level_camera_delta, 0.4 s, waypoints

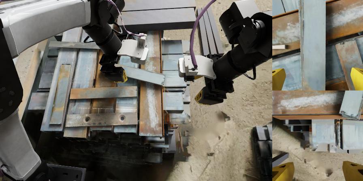R 146 454 213, -41 91 -1, 1 2 100, 61. L -53 487 307, 39 91 -12, -28 -1 -96, 84. Camera 554, -5 91 41, 100 5 0

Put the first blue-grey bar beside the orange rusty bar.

R500500500500500500501 L509519503500506499499
